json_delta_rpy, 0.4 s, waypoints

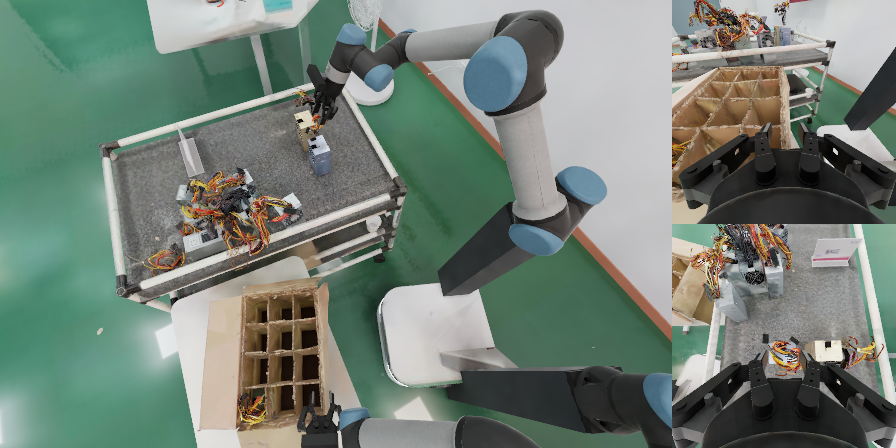R 656 -690 305, 38 12 -92, 28 -96 0, 51. L 716 195 94, -5 -84 -54, -100 5 1, 42. Camera 669 127 1159, -4 -42 -91, -100 9 0

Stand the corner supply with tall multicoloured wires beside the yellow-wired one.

{"right": {"position": {"x": -0.7, "y": 72.2, "z": 66.9}, "rotation": {"roll": 0.9, "pitch": 4.6, "yaw": -13.8}}, "left": {"position": {"x": 18.4, "y": 2.0, "z": 56.7}, "rotation": {"roll": 1.5, "pitch": 1.0, "yaw": 9.3}}}
